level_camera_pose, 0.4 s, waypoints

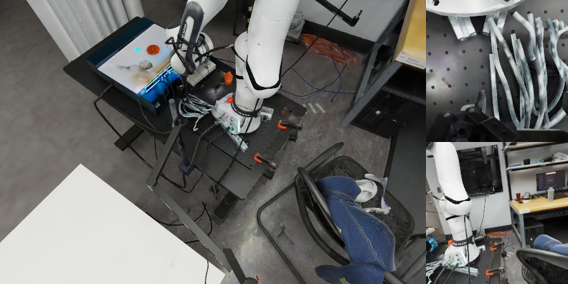R -87 901 716, 15 97 -19, -66 -5 -75, 88. Camera 977, 0 88 47, 100 0 0
R478725429515597481434495425088

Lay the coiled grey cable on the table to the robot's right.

R481738428517597483436498423087
